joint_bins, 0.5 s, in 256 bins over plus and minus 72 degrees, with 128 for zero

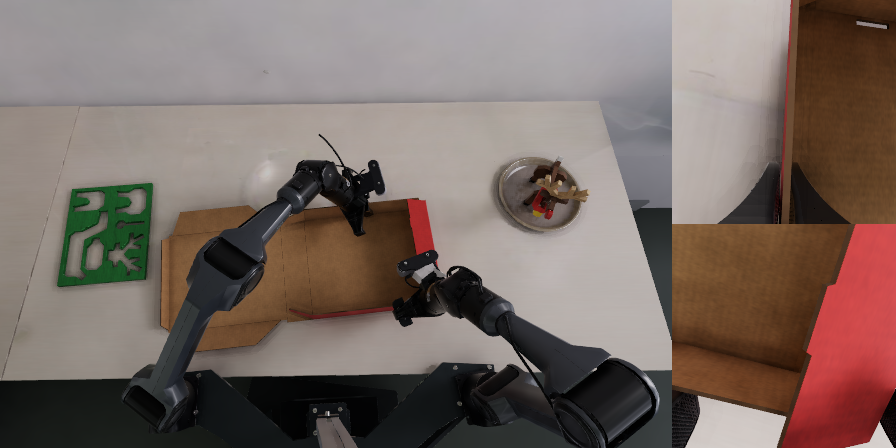R joints 22 80 -29 -2 38 11, 183 -203 53, 12 5 -99, 35 -94 -1, 100. L joints -36 146 -119 -33 55 62, 406 -96 33, 1 -51 -86, -99 -13 6, 3. Camera 7 -11 956, 37 -1 -93, -2 -100 0

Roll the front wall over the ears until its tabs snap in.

128 128 128 128 128 128 255 128 128 131 127 125 131 0
